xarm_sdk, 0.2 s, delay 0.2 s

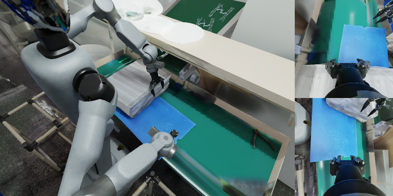R 270 -411 92, 63 13 -77, 78 -7 63, 45. L 459 -135 115, 3 -34 -94, -100 -8 0, 102. Camera -159 -593 912, 49 45 -75, 69 -72 1
right.set_servo_cartesian([269.6, -410.6, 91.5, 140.7, -8.5, 91.8])
right.set_gripper_position(374)
left.set_servo_cartesian([458.8, -135.1, 114.8, 180.0, -20.2, -85.5])
left.set_gripper_position(850)

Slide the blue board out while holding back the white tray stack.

right.set_servo_cartesian([176.1, -397.6, 100.9, 121.4, -4.6, 87.2])
right.set_gripper_position(372)
left.set_servo_cartesian([458.8, -135.2, 115.0, 179.9, -20.2, -85.4])
